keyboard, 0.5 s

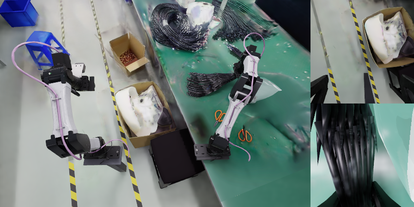R 557 904 694, 18 96 22, 15 20 -97, 28. L -354 682 456, -2 90 44, 100 0 5, 90. Camera 990, 0 88 47, 100 0 0

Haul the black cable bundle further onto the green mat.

R> d18 f17 w19 i3 e1 l2 x28
